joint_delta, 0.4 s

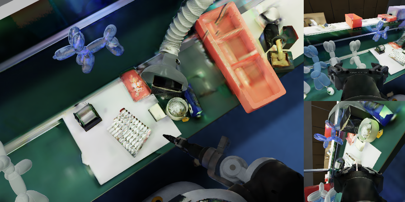R joints -120 64 24 127 92 -5 6, 305 -145 62, 82 36 -44, -35 -28 -89, 5. L joints 143 -52 -113 -121 -53 35 51, 303 463 297, 75 -30 -59, -38 -93 0, 102. Camera 108 46 1233, 28 -18 -94, -55 -84 0

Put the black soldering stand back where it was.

R446466596575506494575507
